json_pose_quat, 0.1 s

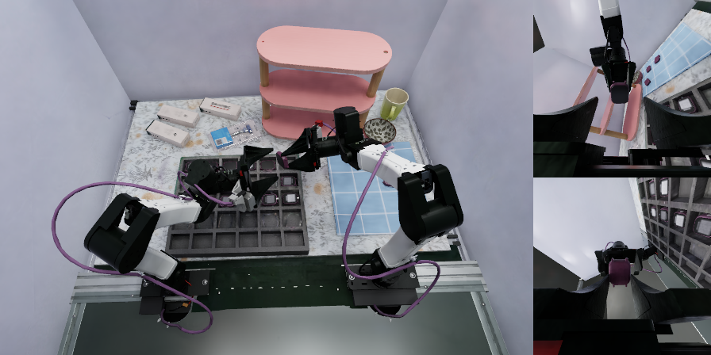R 283 -37 232, 3 97 -22, -40 -19 -90, 40. L 261 6 232, 9 -99 11, -42 -14 -90, 90. Camera -197 9 938, 51 1 -86, -2 -100 -3
{"right": {"position": [0.283, -0.037, 0.232], "rotation": [0.613, -0.763, 0.169, 0.115], "gripper": 0.040}, "left": {"position": [0.261, 0.006, 0.232], "rotation": [0.129, 0.176, -0.643, 0.734], "gripper": 0.090}}

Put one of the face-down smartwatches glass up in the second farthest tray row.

{"right": {"position": [0.284, -0.039, 0.232], "rotation": [0.613, -0.762, 0.170, 0.117], "gripper": 0.029}, "left": {"position": [0.277, -0.005, 0.238], "rotation": [0.110, 0.181, -0.631, 0.746], "gripper": 0.091}}
